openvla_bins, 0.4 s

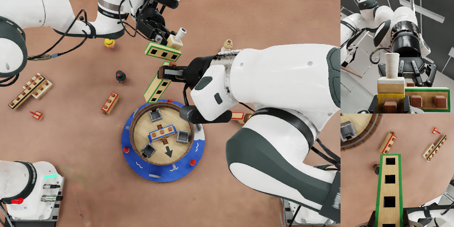R -9 -98 506, -60 -16 78, -79 0 -61, 32. L -3 -190 552, 40 71 -58, -80 -3 -60, 31. Camera 849, 0 -32 -95

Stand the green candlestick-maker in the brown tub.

128 128 128 129 128 127 0 128 128 127 128 128 128 1
